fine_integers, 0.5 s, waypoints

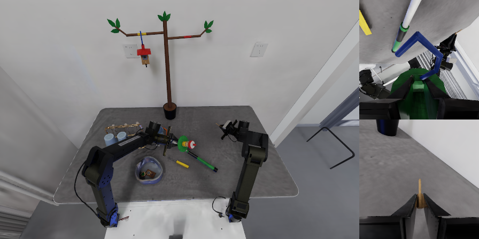R 536 -360 82, 76 48 -44, 63 -71 32, 9. L 338 -44 175, 2 -89 -45, 87 -21 46, 16. Camera -125 -22 880, 68 -3 -73, -4 -100 1
53638,-36008,8162,-23099,-11501,-16001,900,33808,-4407,17547,18133,10630,-6212,1591

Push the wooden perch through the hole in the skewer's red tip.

47902,-32082,10967,-20558,-15579,-17055,0,29923,-2749,16365,20690,7555,-6606,0
